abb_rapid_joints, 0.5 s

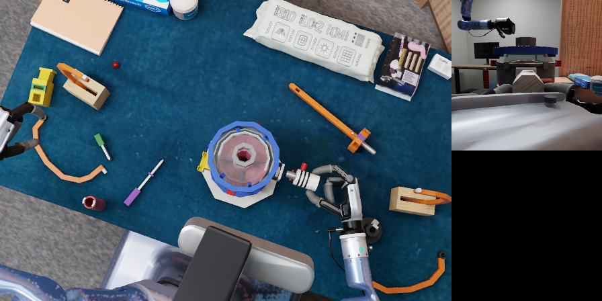R joints 32 -97 -3 -60 -84 73 86, 406 -169 137, -2 97 26, 100 2 0, 36, tips -23 79 134, -29 133 134, -29 84 76, -47 87 73, -63 88 64. L joints -21 -39 30 -108 86 107 -20, 287 420 310, 33 -65 -69, 91 3 41, 46, tips 33 76 136, 38 140 133, 36 85 76, 53 87 71, 71 91 66. Camera 214 -22 1363, 16 6 -99, 35 -94 0
T_ROB_R: MoveAbsJ [32.3,-97.4,-2.7,-60.5,-84.2,72.8,86.2], vmax, fine, tool0;
T_ROB_R: g_MoveTo 36.0;
T_ROB_R: Set_thumb [-22.9,79.4,134.0];
T_ROB_R: Set_index [-28.6,132.7,134.1];
T_ROB_R: Set_middle [-29.4,83.5,76.4];
T_ROB_R: Set_ring [-47.2,86.7,73.0];
T_ROB_R: Set_little [-63.5,88.2,64.2];
T_ROB_L: MoveAbsJ [-20.5,-39.0,30.3,-108.0,86.2,106.6,-20.4], vmax, fine, tool0;
T_ROB_L: g_MoveTo 45.7;
T_ROB_L: Set_thumb [32.9,75.6,135.7];
T_ROB_L: Set_index [38.0,140.0,133.3];
T_ROB_L: Set_middle [35.8,84.7,76.5];
T_ROB_L: Set_ring [52.9,86.8,71.2];
T_ROB_L: Set_little [70.5,91.1,65.6];

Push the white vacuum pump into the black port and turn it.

T_ROB_R: MoveAbsJ [32.8,-98.6,-2.1,-61.5,-83.8,72.5,84.2], vmax, fine, tool0;
T_ROB_R: g_MoveTo 0.0;
T_ROB_R: Set_thumb [-22.9,79.1,134.1];
T_ROB_R: Set_index [-28.6,132.6,134.1];
T_ROB_L: g_MoveTo 52.4;
T_ROB_L: Set_index [38.0,139.9,133.3];
